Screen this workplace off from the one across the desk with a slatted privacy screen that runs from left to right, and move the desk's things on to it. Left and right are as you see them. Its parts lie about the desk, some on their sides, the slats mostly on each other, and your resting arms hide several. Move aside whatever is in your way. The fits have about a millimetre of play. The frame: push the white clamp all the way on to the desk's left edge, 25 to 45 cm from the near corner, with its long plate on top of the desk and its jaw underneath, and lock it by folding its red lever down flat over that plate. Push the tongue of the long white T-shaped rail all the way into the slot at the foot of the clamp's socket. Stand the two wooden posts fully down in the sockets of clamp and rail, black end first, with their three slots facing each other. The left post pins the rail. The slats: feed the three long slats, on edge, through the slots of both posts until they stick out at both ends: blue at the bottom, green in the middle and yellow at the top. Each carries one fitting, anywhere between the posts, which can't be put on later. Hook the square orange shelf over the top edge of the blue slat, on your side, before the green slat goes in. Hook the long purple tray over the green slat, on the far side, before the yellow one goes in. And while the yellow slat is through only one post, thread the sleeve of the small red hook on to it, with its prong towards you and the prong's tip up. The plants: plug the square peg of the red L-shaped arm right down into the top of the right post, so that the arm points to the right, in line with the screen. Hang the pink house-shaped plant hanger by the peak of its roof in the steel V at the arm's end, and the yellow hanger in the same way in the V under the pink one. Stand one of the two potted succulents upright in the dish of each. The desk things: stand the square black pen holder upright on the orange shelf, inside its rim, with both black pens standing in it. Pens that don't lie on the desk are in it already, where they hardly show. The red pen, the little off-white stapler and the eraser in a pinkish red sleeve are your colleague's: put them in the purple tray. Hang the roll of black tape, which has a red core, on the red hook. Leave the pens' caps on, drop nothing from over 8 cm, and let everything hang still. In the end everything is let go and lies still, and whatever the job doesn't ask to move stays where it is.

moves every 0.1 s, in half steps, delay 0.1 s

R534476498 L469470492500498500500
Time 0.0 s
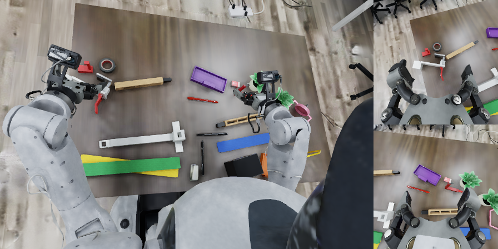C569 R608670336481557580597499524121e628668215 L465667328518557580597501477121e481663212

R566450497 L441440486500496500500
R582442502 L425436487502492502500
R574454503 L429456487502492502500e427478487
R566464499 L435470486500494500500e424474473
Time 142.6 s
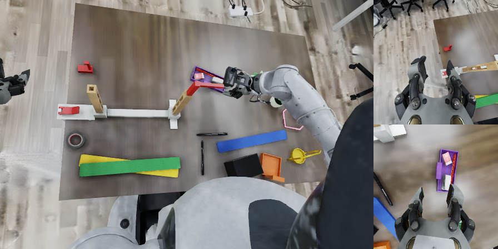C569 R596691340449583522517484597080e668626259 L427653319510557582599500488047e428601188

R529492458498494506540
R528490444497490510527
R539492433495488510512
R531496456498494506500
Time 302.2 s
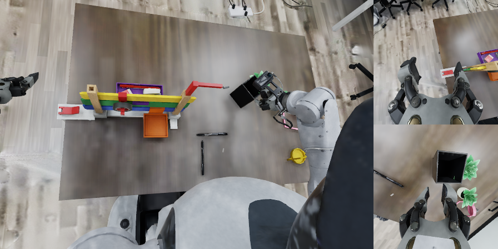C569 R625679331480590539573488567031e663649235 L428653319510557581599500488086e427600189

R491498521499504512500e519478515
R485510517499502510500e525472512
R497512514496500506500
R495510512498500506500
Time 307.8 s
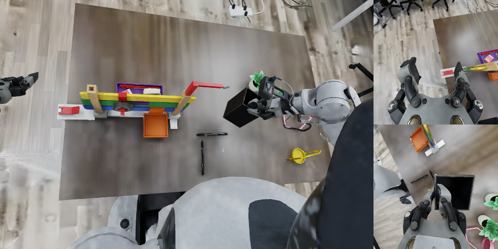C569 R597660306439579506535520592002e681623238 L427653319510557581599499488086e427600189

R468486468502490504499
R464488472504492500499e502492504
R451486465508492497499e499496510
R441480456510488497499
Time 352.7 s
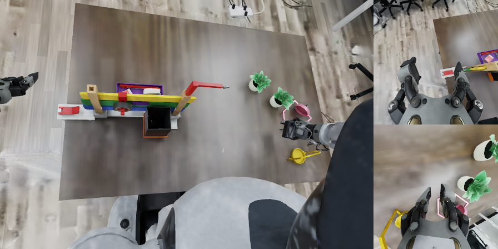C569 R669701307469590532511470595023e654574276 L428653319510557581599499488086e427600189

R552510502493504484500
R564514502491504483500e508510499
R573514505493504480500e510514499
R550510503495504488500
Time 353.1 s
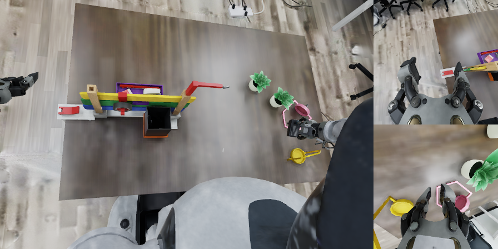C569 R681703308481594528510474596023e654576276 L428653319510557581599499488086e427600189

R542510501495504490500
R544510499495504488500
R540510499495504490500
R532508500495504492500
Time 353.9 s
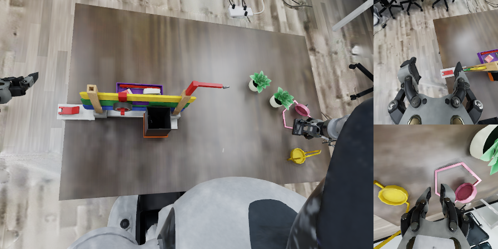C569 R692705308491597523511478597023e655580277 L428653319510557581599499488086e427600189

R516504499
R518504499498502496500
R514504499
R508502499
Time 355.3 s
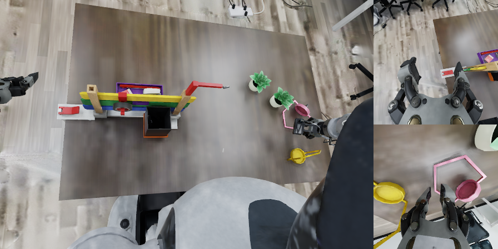C569 R695710309494597522511479597023e656584278 L428653319510557581599499488086e427600189

R496542504
R496528504
R498516502
R498506502500498500477
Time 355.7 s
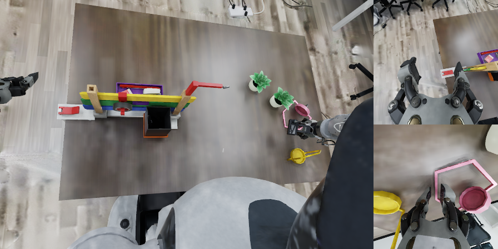C569 R694716310494597522511479597017e656590278 L428653319510557581599499488086e427600189

R500502500500498500477
R498500500500500500488
R498500500500500500495
R498500500500500500495
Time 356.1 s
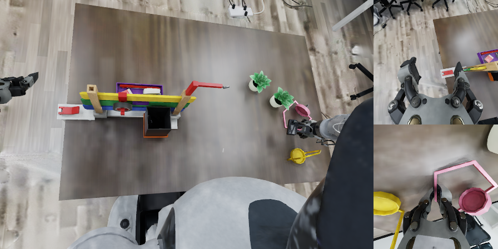C569 R694716310494597522511479597006e656589278 L428653319510557581599499488086e427600189

R498500500500500500495
R498486500
R498470500
R498450504
R498438504
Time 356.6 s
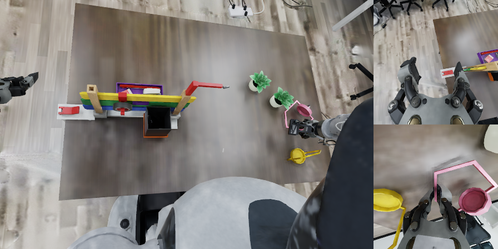C569 R694709309494597521511479597006e656585278 L428653319510557581599499488086e427600189

R498458506
R498482506e503482492
R496498500e508494493
hold
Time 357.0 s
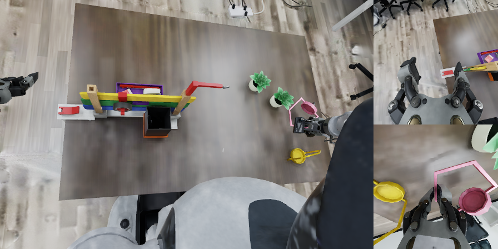C569 R694706310494597522511479597006e655580277 L428653319510557581599499488086e427600189

hold
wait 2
R482468501504516500495
R468438502506532500495
R458430505508536501495
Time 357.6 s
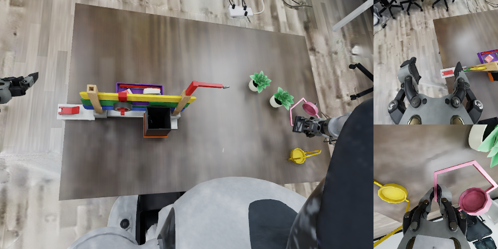C569 R690699310498597525526476594006e654573275 L428653319510557581599499488086e427600189

R458440505508536503495
R458450501506538506495
R460452503507538508495
R460454501505536510495e494448466
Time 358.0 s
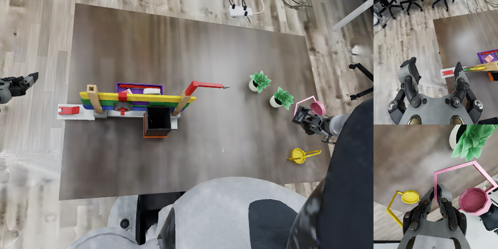C569 R684690310501596529549474583006e651561271 L428653319510557581599499488086e427600189

R462456501503536512495e498452464
R460458505503536516495
R462458505503534516495
R462460503501532518495
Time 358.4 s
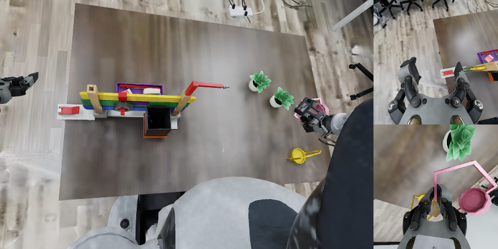C569 R677683309499595530572480567006e650553265 L428653319510557581599499488086e427600189

R462460501499532520495
R464460502500530522495
R464460502500528524495
R466462500500528528495
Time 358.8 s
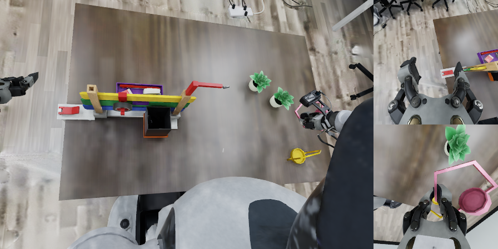C569 R668674309488595530589496546006e649547259 L428653319510557581599499488086e427600189

R466464500500526530495
R466466500498522530495
R464466499498520532495
R464466501500518534495
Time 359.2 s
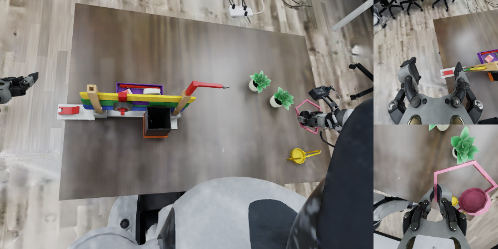C569 R660668308473591531593516533006e651545254 L428653319510557581599499488086e427600189

R464468501501516536495
R464468502501512536495
R464468502501510538495e549514460
R462470501501506538495e561524452
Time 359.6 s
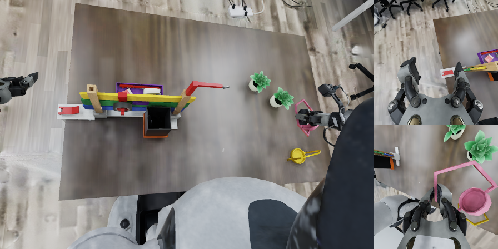C569 R652662308453582533588540525006e657546249 L428653319510557581599499488086e427600189

R456468505505504542495
R452468505507502542495
R454472503505500540495e554540464
R452474501505498538495e559550460
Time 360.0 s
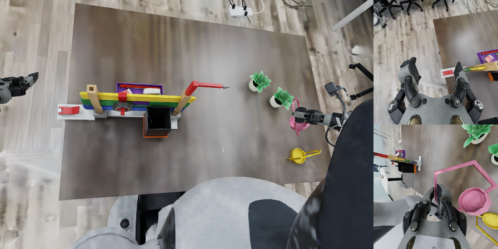C569 R642656307430562535571566525006e668553242 L428653319510557581599499488086e427600189

R446468508509496541495
R444470506511492539495
R446476504511492537495e558578464
R440476504513490539495e561596456
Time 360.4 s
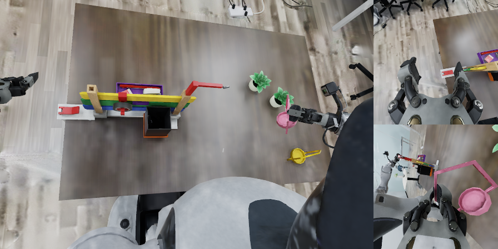C569 R630651307414539533549580534006e678566236 L428653319510557581599499488086e427600189

R434470509515490541495
R430470509517488537495
R428474507516486535495e533618478
R454484505510492523495e521590481
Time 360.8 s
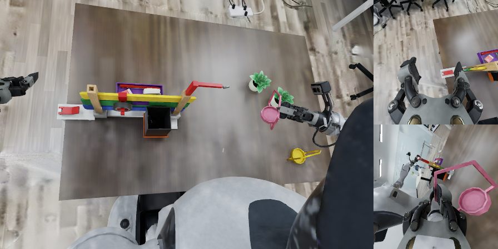C569 R618646308405517527528585545006e685584231 L428653319510557581599499488086e427600189

R455484509512494521495
R440482508516490523495
R442482506512492523495
R443482510512494521495
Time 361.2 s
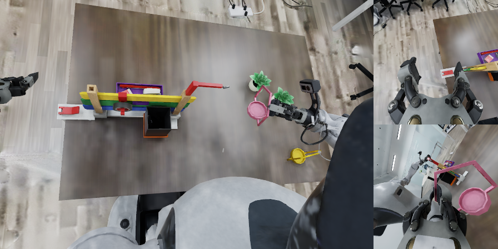C569 R606644309402501521512584553006e685610227 L428653319510557581599499488086e427600189

R435484511513492519495e465644488
R426482509514490523495e450648499
R453482509509496519495
R451490511507498512495
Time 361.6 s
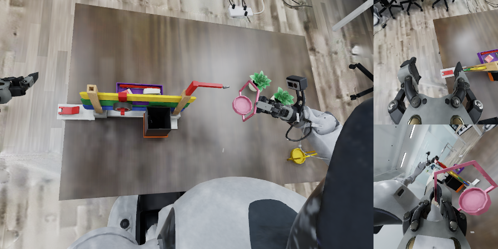C569 R595642309402489515500581559006e680629227 L428653319510557581599499488086e427600189

R445500510505498508495
R444496506505496508495e457566509
R454496505504498506495e460556507
R468492506503500508495
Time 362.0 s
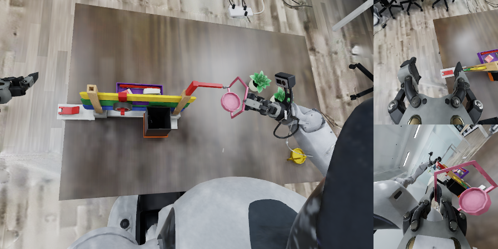C569 R585643311402486512497579561006e674639229 L428653319510557581599499488086e427600189

R474494504
R478498502
R480496499
R482496499e484520499
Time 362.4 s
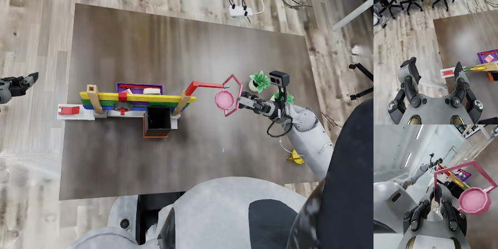C569 R580642311402484512495579561006e670644229 L428653319510557581599499488086e427600189

R484498499e482520497
R486498499
R486498499
R486498499
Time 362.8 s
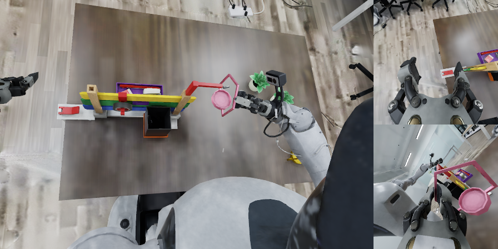C569 R578642311402484512495579562006e668646229 L428653319510557581599499488086e427600189

R492498499
hold
hold
hold
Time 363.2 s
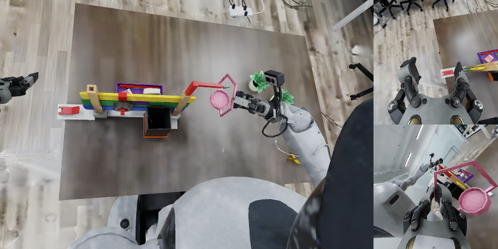C569 R577642311402484512495579562006e667646229 L428653319510557581599499488086e427600189

R492494501
R484490499500502500495
R474492498
R472496496
R480498497
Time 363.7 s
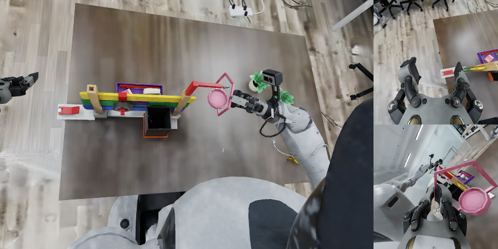C569 R572641311402484513496579562006e666648229 L428653319510557581599499488086e427600189

R486504499
R488510501
R490508501
R494508500
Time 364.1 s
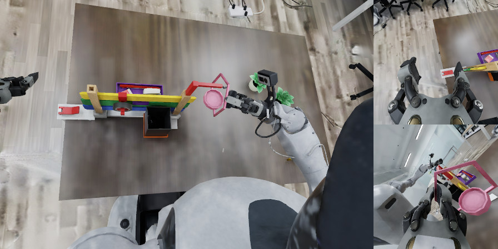C569 R570642310402484513496579562006e665649230 L428653319510557581599499488086e427600189

R496512500
R498512500
R500514502
R500516502
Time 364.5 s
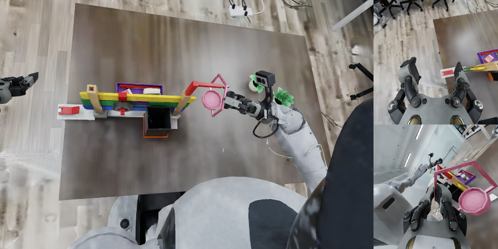C569 R570644310402484513495578562006e664650230 L428653319510557581599499488086e427600189

R500512500
R500506500
hold
hold
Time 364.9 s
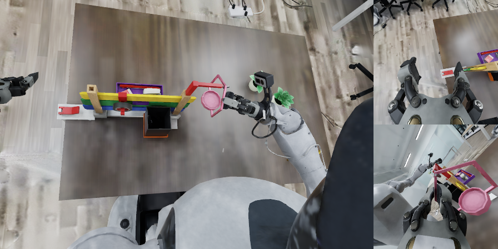C569 R570646311402484513495579562006e664650230 L428653319510557581599499488086e427600189

hold
R500502498500500500522
R500502498500500500522
R500500500500500500517
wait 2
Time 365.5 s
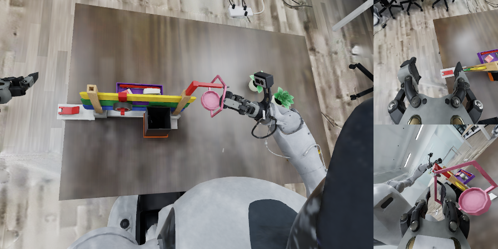C569 R570646311402484513495579562026e664649229 L428653319510557581599499488086e427600189

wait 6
R526504496
R550510493
R567518485496514494500
R571520477491528489500
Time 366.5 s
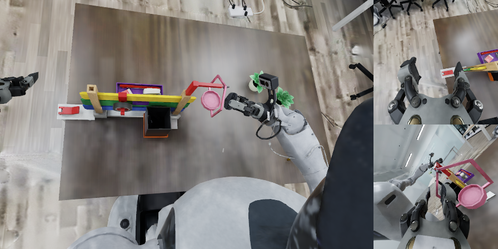C569 R578646310403483517498579562026e667647225 L428653319510557581599499488086e427600189

R548516473491520491500e533466426
R544522467491520489500e523466424
R556522468493528488500
R542520469493520490500
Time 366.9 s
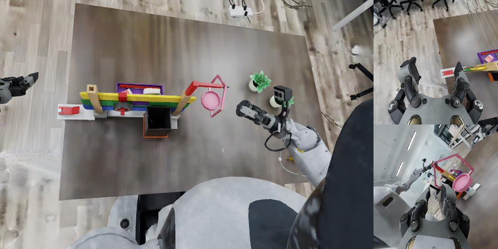C569 R590650304408493537516581556026e673638208 L428653319510557581599499488086e427600189

R542524469493520490493
R554524468493526488493
R546522471493522490495
R546522469495522490500
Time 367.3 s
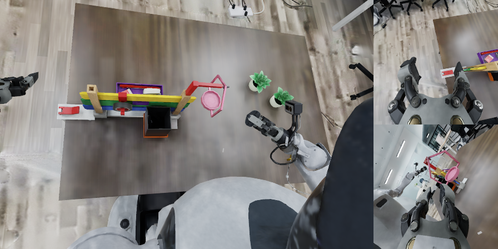C569 R598653299413500550529582550020e673632194 L428653319510557581599499488086e427600189

R556524468495526486500
R552522470495524488500
R552520470497524488500
R558524468499524486500
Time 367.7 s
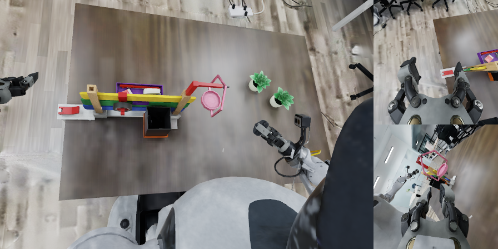C569 R608657294423508563544579543020e667627179 L428653319510557581599499488086e427600189

R554524468497522486500e463466436
R554524468499522486500e462464445
R558524464501522484500
R558526466499522484500
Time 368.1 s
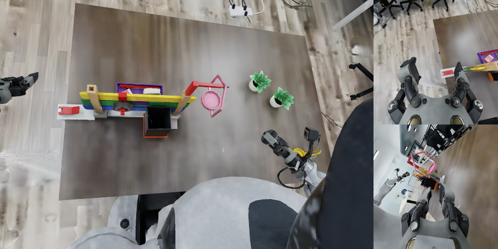C569 R619662287435516574559573535020e659622168 L428653319510557581599499488086e427600189

R560526468501520482500
R560524466503518482500
R564528465503520482500
R566530465503518480500
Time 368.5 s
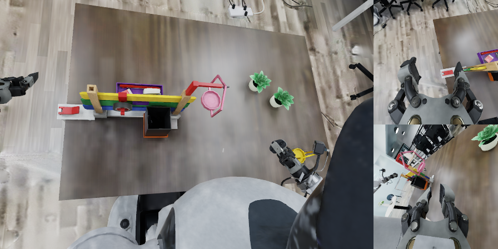C569 R631667281448523582572563528020e649619159 L428653319510557581599499488086e427600189

R566530465505516480500e462486477
R566530465505516480500e467488482
R542522475501510488500
R543520477503508488500
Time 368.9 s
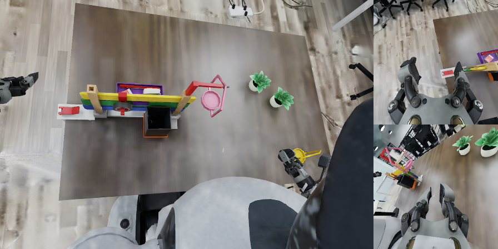C569 R642672275459526587582553523020e641618155 L428653319510557581599499488086e427600189

R552526472505508482500
R564532467505512480500
R547520479505508486500e498494498
R547522481505506486500e512492501
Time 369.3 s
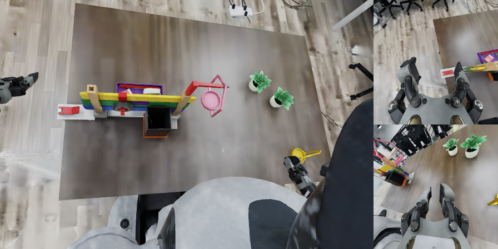C569 R652677270468527591589541519020e637620154 L428653319510557581599499488086e427600189

R548534473503500482500
R560536470505502480500
R547522483505504486500e516500505
R547524485505502488500e533494510
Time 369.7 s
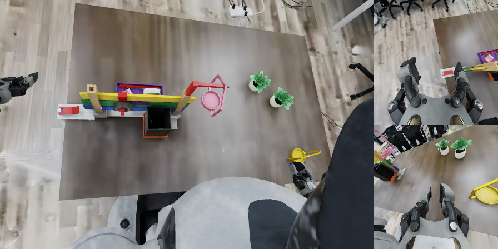C569 R663683264473527592594527520020e638622156 L428653319510557581599499488086e427600189

R547536479505496482500
R558542476507498479500
R545526487505500488500e539498515
R546530493503498488500e562488524
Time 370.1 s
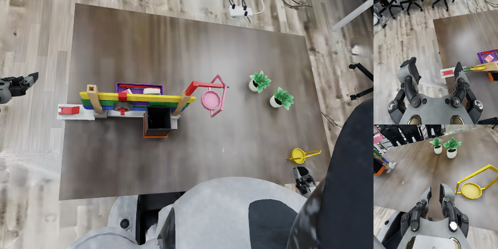C569 R673689261475526593597515521020e644625159 L428653319510557581599499488086e427600189

R543542489503488484500
R551546490505490484500
R542534497503494490500e555504536
R527530510501494492500e557496536
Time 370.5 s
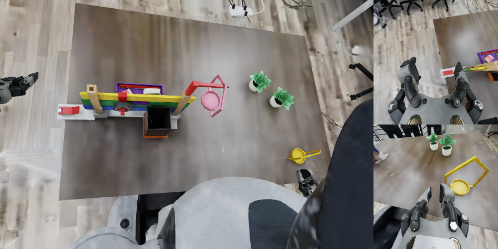C569 R681695259474525593596505526020e652626164 L428653319510557581599499488086e427600189

R513532513500492494500
R511528517500494496500
R511522515502496496500
R509516513502496496500e530500528
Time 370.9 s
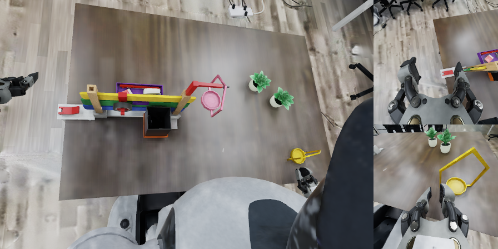C569 R684701262471526592595501530020e660627171 L428653319510557581599499488086e427600189

R507514512e530494524
R505514508498496498500
R506512506500496498500
R505512508
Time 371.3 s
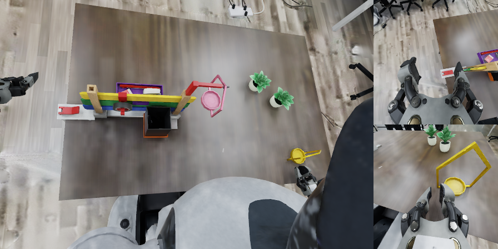C569 R685704264470526592595500532020e663628174 L428653319510557581599499488086e427600189

R505512510502498498500
R502506506
R502502504e513492509
Re513490507
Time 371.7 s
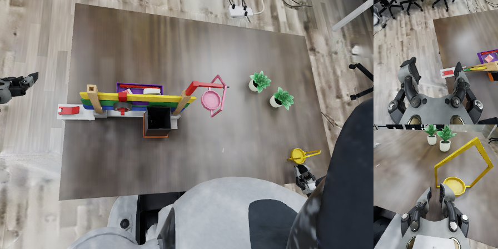C569 R686705265470525592595499531020e664629176 L428653319510557581599499488086e427600189

hold
hold
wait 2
R493502519
R487506537500500498500
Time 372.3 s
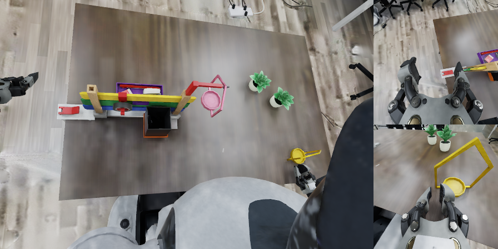C569 R685706266470527591595499532020e665629177 L428653319510557581599499488086e427600189

R483504545
R485506541
R490504527
R493500517
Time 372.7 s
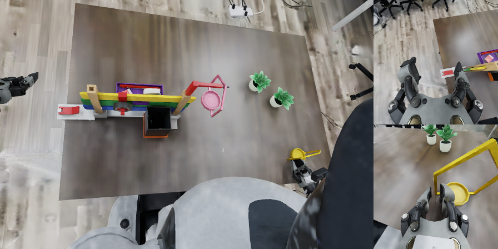C569 R683707273470526592595498532020e665631178 L428653319510557581599499488086e427600189

R497500508500500500480
R496500504500498500480
R498500502500498500491
R498500502500500500495
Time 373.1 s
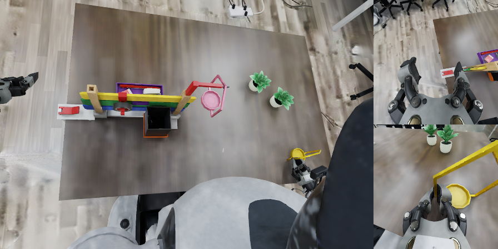C569 R683707273469526591595498533006e665631179 L428653319510557581599499488086e427600189

R498500502500500500495
R498500502500500500495
R500486500
R500472500
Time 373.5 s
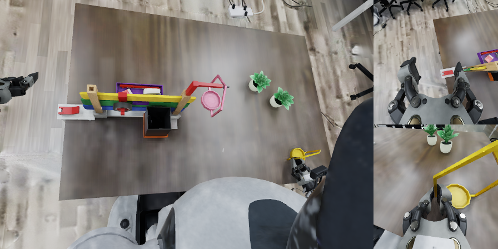C569 R683705274469527591595498532006e665629178 L428653319510557581599499488086e427600189

R500452500
R498440498e508450475
R498460498e509464485
R496490498
